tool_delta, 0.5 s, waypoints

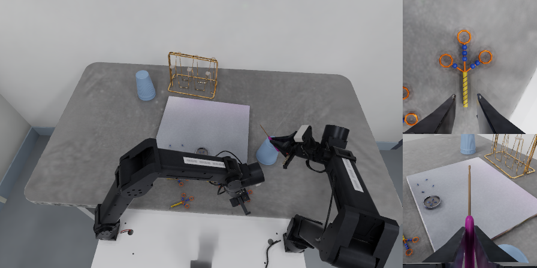R 254 667 433, -72 40 56, 61 1 79, 8. L 138 818 297, 22 97 9, 36 0 -93, 19. Camera 853, 1 82 57, 100 -2 0

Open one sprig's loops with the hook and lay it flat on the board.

R500500500500500500492 L497499526500501499501
